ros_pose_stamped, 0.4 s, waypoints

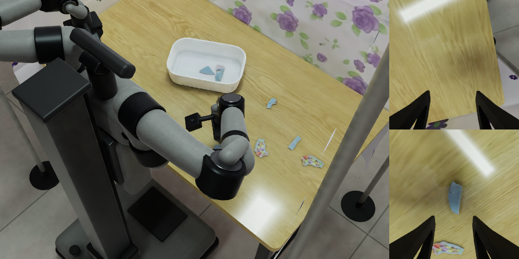R 261 -192 62, 0 0 -100, 67 74 0, 41. L 198 310 146, 0 0 -100, -94 34 0, 50. Base. Camera -359 -639 1260, 41 37 -84, 67 -74 0
right_pose: {position: {x: 0.2611, y: -0.1917, z: 0.0625}, orientation: {x: -0.358, y: -0.934, z: -0.001, w: 0.001}}
right_gripper: {position: 0.0406}
left_pose: {position: {x: 0.1983, y: 0.3097, z: 0.1458}, orientation: {x: 0.574, y: -0.819, z: 0.000, w: 0.001}}
left_gripper: {position: 0.0498}
base: {forward: 0.0000, left: 0.0000, turn_left: 0.000}

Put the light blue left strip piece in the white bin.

right_pose: {position: {x: 0.2651, y: -0.1911, z: 0.0126}, orientation: {x: -0.356, y: -0.935, z: -0.004, w: -0.008}}
right_gripper: {position: 0.0400}
left_pose: {position: {x: 0.1984, y: 0.3098, z: 0.1455}, orientation: {x: 0.574, y: -0.819, z: 0.001, w: 0.000}}
left_gripper: {position: 0.0502}
base: {forward: -0.0001, left: -0.0002, turn_left: 0.000}
